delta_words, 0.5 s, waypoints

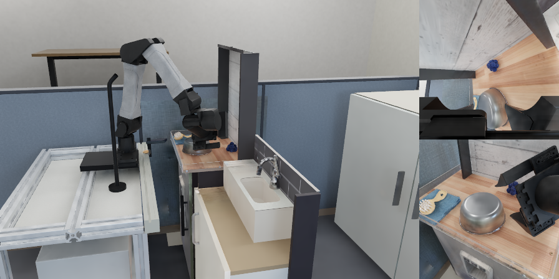R -24 420 1266, 43 54 73, 0 80 -59, 74. Camera 486, 0 32 95, 100 0 0

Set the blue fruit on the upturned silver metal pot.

R right 12 up 27 near 15 tipnear 7 ccw 3 tipright 9 close 1
